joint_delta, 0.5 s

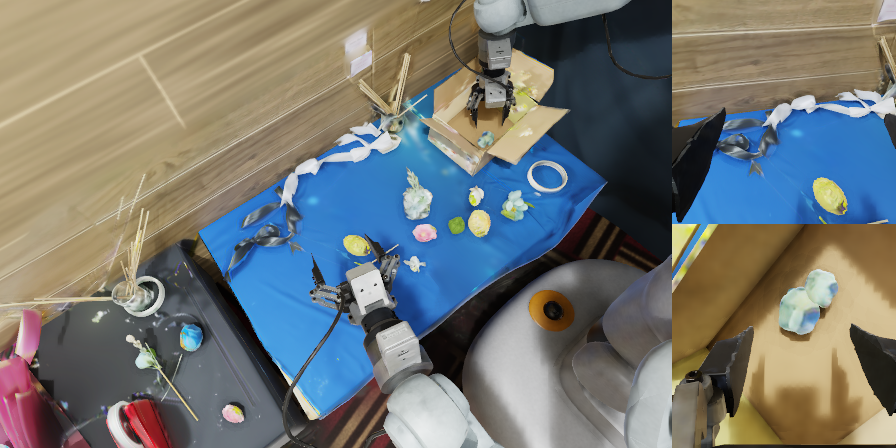R joints -137 -72 65 58 39 27 -68, 526 -212 63, -27 1 -96, 67 72 -19, 60. L joints 102 -56 -72 -134 -47 27 17, 421 341 277, 93 -24 -27, -25 -97 -1, 92. Camera 192 471 897, 38 -22 -90, -61 -79 -6

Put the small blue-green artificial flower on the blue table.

R498500499504499497503499
